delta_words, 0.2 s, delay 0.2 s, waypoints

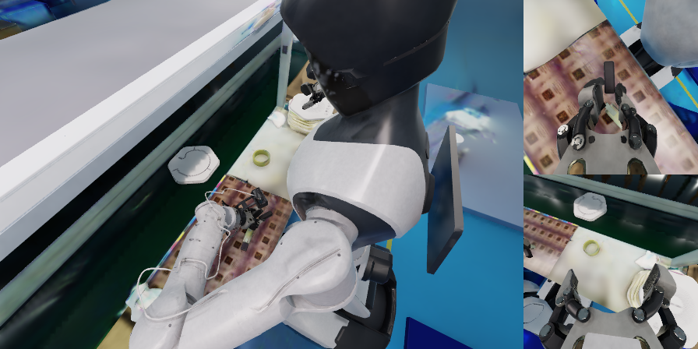R 173 564 812, -84 54 5, 6 1 100, 120. L -6 784 351, 62 70 34, 48 0 -88, 18. Camera 845, 0 81 58, 100 0 0

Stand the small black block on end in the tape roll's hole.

L right 1 up 8 near 1 tipaway 0 close 18
